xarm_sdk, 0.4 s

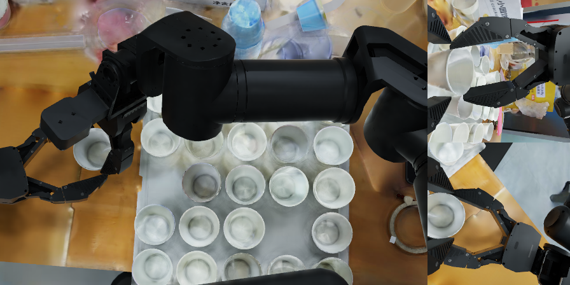R 339 183 143, -26 39 -88, 83 55 0, 67. L 342 179 108, 17 -96 -24, -99 -17 0, 77. Camera 155 19 1060, 18 -3 -98, -15 -99 0
right.set_servo_cartesian([339.4, 183.1, 142.7, -179.8, -28.0, 123.5])
right.set_gripper_position(527)
left.set_servo_cartesian([341.6, 179.5, 107.6, -179.7, -76.0, -80.5])
left.set_gripper_position(606)

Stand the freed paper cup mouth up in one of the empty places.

right.set_servo_cartesian([339.8, 145.6, 151.5, -179.8, -28.1, 123.4])
right.set_gripper_position(479)
left.set_servo_cartesian([341.6, 179.5, 107.6, -179.6, -76.1, -80.6])
left.set_gripper_position(678)
